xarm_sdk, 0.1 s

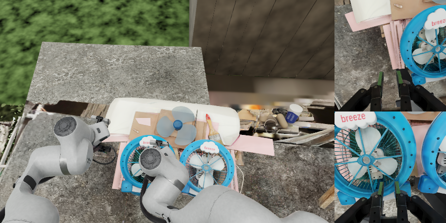R 322 93 213, 14 -1 -99, -5 -100 0, 22. L 384 347 287, 13 -3 -99, -18 -98 1, 26. Camera 76 32 1209, 49 3 -87, 6 -100 0
right.set_servo_cartesian([321.5, 93.5, 212.7, 179.8, -7.8, -3.1])
right.set_gripper_position(217)
left.set_servo_cartesian([383.8, 347.1, 287.1, 179.6, -7.9, -10.1])
left.set_gripper_position(258)

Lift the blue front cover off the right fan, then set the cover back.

right.set_servo_cartesian([325.5, 41.1, 216.8, 179.8, -7.4, -3.6])
right.set_gripper_position(220)
